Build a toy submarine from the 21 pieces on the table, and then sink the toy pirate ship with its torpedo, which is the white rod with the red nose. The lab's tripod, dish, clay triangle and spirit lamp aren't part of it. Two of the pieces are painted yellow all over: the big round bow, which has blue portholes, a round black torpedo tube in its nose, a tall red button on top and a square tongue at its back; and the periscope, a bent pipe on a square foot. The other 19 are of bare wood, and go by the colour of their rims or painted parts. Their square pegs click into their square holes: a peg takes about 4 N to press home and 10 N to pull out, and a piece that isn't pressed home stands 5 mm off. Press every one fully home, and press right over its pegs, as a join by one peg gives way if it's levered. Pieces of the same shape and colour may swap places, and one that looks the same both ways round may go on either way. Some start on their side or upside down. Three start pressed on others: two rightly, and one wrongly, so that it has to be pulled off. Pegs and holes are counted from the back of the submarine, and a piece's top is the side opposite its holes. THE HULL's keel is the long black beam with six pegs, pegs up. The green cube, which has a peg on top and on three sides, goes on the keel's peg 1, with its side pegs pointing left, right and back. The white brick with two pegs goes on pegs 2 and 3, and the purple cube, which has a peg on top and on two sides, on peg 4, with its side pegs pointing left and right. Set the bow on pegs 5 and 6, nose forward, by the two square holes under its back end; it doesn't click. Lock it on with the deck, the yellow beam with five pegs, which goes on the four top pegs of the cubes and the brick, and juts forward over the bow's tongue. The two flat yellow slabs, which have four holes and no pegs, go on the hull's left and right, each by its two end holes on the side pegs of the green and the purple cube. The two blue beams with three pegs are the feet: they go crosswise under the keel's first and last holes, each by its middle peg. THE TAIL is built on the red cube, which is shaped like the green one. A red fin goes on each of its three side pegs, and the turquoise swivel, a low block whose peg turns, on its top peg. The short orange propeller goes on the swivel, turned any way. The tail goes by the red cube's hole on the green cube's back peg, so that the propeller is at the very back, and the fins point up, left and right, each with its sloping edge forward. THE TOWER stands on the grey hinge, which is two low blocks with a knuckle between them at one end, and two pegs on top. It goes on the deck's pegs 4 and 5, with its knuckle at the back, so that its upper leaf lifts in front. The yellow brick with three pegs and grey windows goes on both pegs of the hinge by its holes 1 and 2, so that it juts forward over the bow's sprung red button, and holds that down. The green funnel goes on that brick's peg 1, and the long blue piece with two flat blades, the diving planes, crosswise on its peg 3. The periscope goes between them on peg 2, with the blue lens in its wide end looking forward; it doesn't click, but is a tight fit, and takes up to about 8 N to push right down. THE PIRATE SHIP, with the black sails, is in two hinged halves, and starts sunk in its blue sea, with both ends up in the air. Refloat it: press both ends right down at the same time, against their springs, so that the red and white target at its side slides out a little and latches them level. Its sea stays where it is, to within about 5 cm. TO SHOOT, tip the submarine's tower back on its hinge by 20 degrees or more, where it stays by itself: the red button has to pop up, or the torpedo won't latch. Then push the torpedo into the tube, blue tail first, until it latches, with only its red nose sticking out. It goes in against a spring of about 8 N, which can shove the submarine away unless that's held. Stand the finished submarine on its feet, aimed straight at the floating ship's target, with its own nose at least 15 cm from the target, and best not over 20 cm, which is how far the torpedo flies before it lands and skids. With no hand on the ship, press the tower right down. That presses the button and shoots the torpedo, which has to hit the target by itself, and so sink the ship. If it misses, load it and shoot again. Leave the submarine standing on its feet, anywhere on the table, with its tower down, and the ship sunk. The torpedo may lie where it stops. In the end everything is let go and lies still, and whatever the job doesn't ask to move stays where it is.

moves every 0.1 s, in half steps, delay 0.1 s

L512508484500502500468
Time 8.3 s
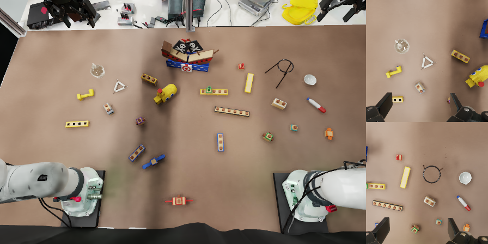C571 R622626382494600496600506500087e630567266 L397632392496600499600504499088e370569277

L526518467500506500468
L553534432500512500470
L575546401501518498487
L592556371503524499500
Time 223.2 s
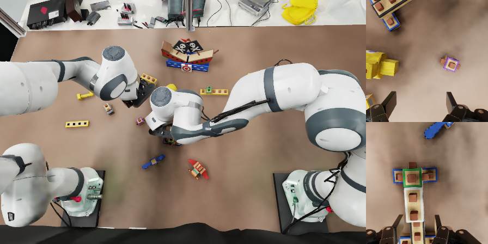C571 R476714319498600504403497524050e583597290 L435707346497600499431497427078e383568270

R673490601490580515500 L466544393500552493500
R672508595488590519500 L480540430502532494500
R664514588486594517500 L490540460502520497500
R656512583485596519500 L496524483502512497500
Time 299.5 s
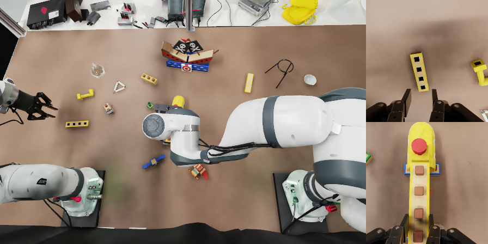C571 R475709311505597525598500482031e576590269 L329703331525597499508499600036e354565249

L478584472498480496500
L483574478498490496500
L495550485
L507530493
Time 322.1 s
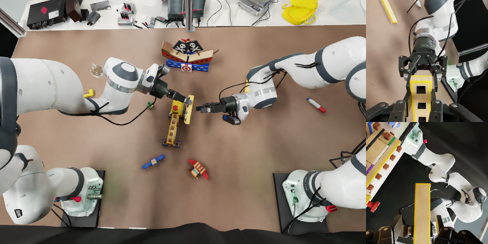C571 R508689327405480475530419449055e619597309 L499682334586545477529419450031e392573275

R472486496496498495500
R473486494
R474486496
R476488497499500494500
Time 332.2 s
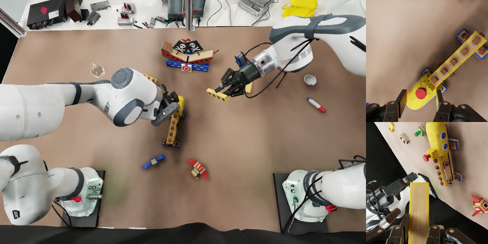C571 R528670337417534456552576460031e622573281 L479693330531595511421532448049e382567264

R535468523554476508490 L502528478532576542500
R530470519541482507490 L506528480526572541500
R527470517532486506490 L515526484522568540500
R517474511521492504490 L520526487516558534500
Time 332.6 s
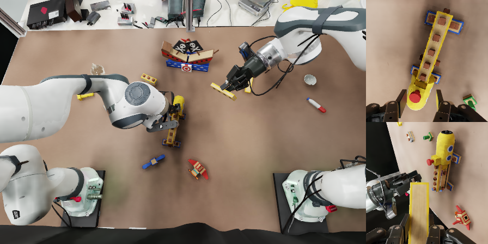C571 R534668340422543456552585492031e623572277 L475698327513597521401515492049e384567264

R510478506512496503490 L522530488512548529500
R505482503508498503490 L524534489507534519500
R502484501 L524538492504520509500
R502484501 L523528493501512503500
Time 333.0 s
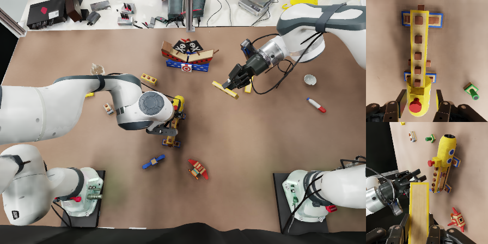C571 R535667341422545456551586499031e623571277 L475702326504597525401500513049e389569266

R502484501 L522514495500508500500
R502484501 L527502496502508497500
R502488501 L527496496500508496500
R500492500 L527494496500508496500
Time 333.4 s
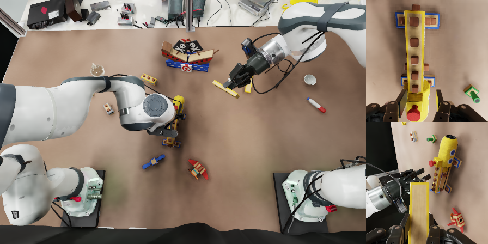C571 R536665341422545456550587500031e623571276 L475706326501597525401498515049e391570267

L525494495500506496500
R497502498 L523496493500506496500
R497504498 L516500494
R497504498 L510502495
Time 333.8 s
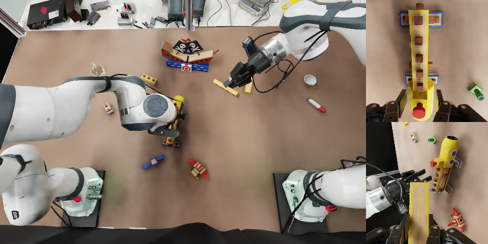C571 R536664342422545457550587501031e623570275 L477705326503597526401499517049e392570267

R498504499 L504502498
R498504499
R500504500
hold
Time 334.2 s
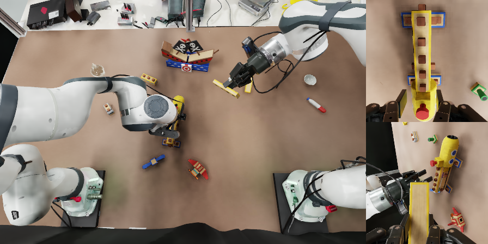C571 R536664341422545457550587501031e623570275 L478705326504597526402500518049e392570267

hold
hold
hold
hold
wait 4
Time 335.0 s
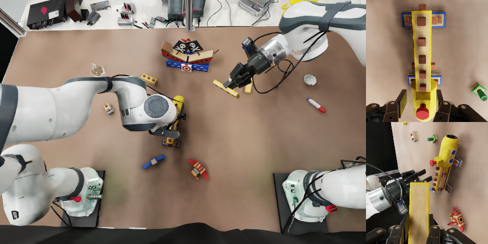C571 R536665341422545456550587500031e623570275 L478705326505597525402500518049e392570267

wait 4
L500514504
L500526507
L500538512
L502548515
L501550520
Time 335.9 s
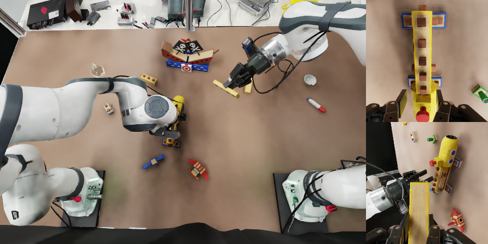C571 R536665341422545457550586501031e623570275 L478707325505597525402500518049e394571268

L502548523
L504544524
L504540524
L504536524
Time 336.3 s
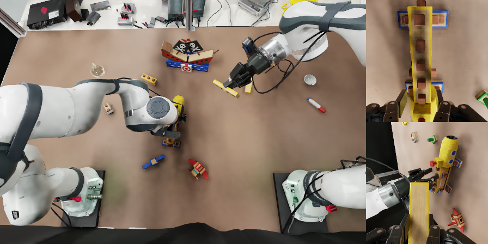C571 R536665341422545457550587500031e623570275 L478714326505597524402500518049e398573270

L504534524
L503532521
L503528521
L503522518
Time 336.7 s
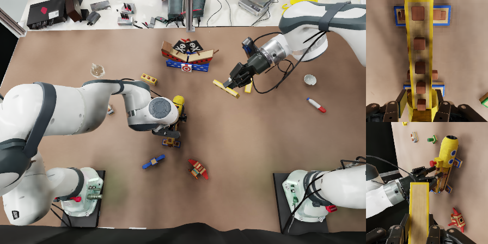C571 R536665341422545457550587500031e623570275 L479718328505597523402500519049e401575272

L501520517
L501520517
L501518517
L501518517
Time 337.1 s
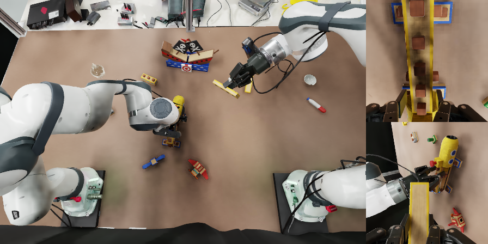C571 R535665341422545457550587500031e623570275 L479721329505597523402500519049e403577273

L500516514
L500514514
L499512513
L500508512
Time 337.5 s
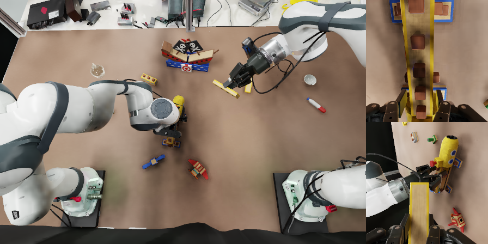C571 R535665341422545457550587500031e623570275 L479723329504597523402500519049e404578274

L500506512
L500504512
L500504512504498500460
L499504509503500499460
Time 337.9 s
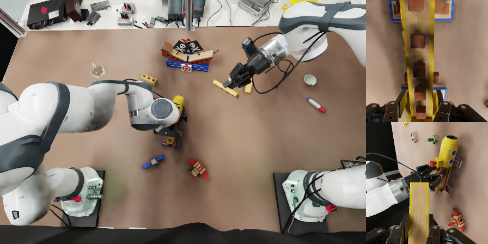C571 R535665341422545457550587500031e623570275 L479723330504597524402500519048e405578274

L500504507503500499460
L500504504500500500468
L501504503500500500468
L501504503500500500468
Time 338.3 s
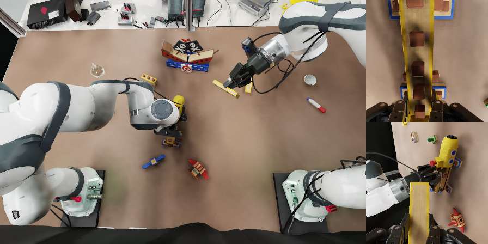C571 R535665341422545457550587500031e623571275 L479723330504597525402500518032e405578274

L501504503
L501504503
L501504503
L501504503
L501504503
L501504503
L501504503
L501504503
L501504503
L501504503
L501504503
L501504503
R485508498 L501482503
R470518495 L501460503
R444534488 L505428503499490494490
R420550480 L511396502497480486490
R408558472 L514382497493462477490
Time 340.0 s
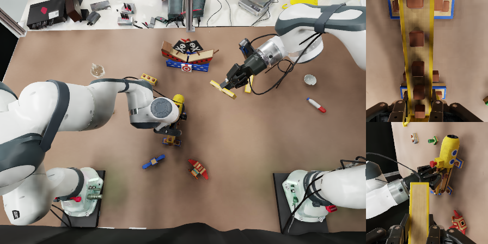C571 R533666341422545458550587500031e622571276 L479722332505597525402500518032e405578275

R407562467 L514380493491448470490
R423554465 L510392488485442467490
R436542466 L506406483484438466490
R456530472 L504418479480438464490
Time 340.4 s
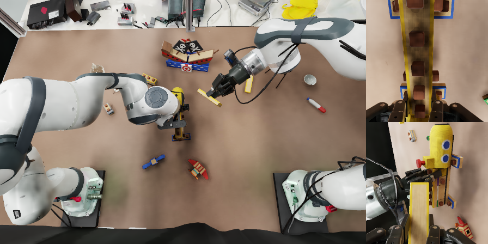C571 R518675335422545457551586498031e618573280 L484709336514596525402516491032e398574272

R468522475 L508424479479438463490
R482514484506496502490 L511424479479440463490
R493510488506498502490 L515422481479442463490
R498506492506498502490 L515422481479448465490
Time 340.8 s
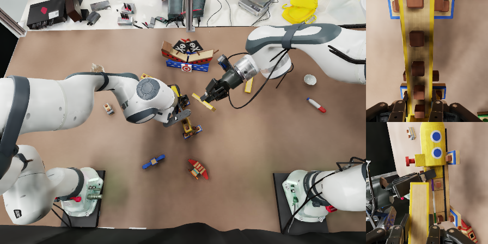C571 R513678333422545457551586498031e616574282 L487702337522595522414530459032e394572271

R502506494 L515424481480454468490
R502506494 L510428480483464475490
R502506494 L508432479485472479490
R502506494 L505444477490484486490
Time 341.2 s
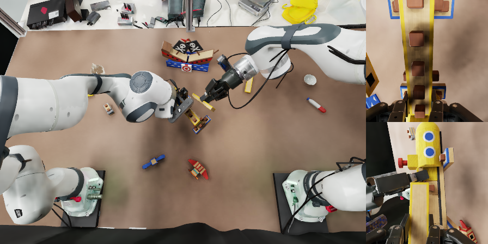C571 R513678333422545457551586499031e616574282 L490695338530593520430536438032e392571270

R502506494 L502454475494492491490
R503504495 L500462474494496494490
L498466473494498494490
L498468473496498495490
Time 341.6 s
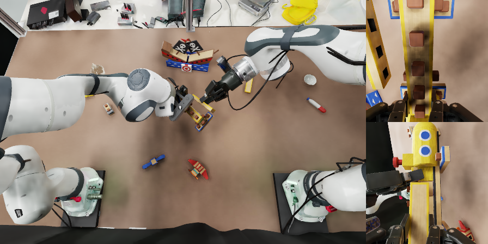C571 R512679332422546457550587501031e616574281 L491693339532593520434537434032e391570269

R502496501 L497468475496500495490
R502496501 L496470476
R501496498 L491476480
R501496498 L490484489
